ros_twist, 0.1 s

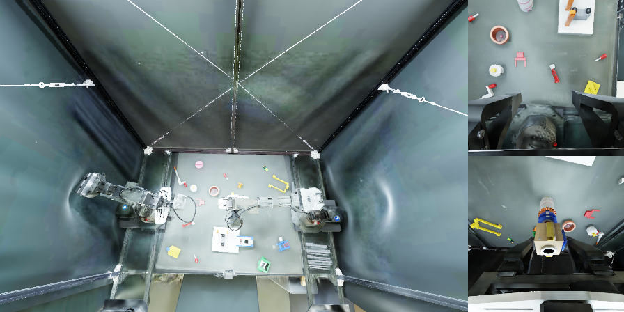R 41 -8 200, 25 3 -97, -9 100 0, 58. L -28 276 301, -1 -28 -96, -100 0 1, 63. Camera -196 16 1252, 43 -2 -90, 1 -100 3

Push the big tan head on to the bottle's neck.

right_twist: {linear: {x: 0.005, y: 0.002, z: -0.010}, angular: {x: 0.00, y: 0.00, z: 0.00}}
right_gripper: {position: 0.046}
left_twist: {linear: {x: 0.000, y: 0.000, z: 0.000}, angular: {x: 0.00, y: 0.00, z: 0.00}}
left_gripper: {position: 0.064}
